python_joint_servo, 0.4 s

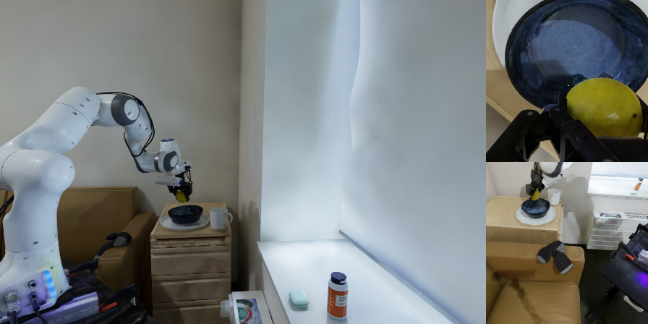R joints 20 45 1 -91 -4 157 7, 733 273 91, 34 10 -94, -27 96 1, 62. Camera -213 -853 482, 79 60 -13, 61 -79 1
arm.servo_j([0.350, 0.782, 0.011, -1.596, -0.073, 2.737, 0.119])
arm.gripper.move(0.062)

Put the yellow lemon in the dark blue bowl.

arm.servo_j([0.347, 0.788, 0.000, -1.573, -0.075, 2.707, 0.127])
arm.gripper.move(0.023)
